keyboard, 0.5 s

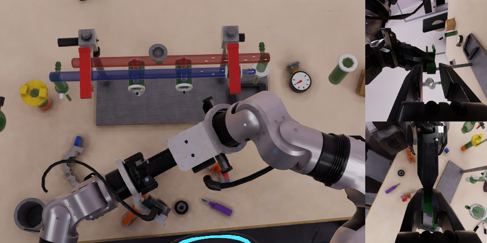R 14 757 182, -50 86 -4, -46 -22 86, 14. L 3 765 178, 88 -6 47, -6 97 23, 28. Camera 927, 0 96 28, 100 0 0

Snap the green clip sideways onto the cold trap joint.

R> x14 L> d1 x28
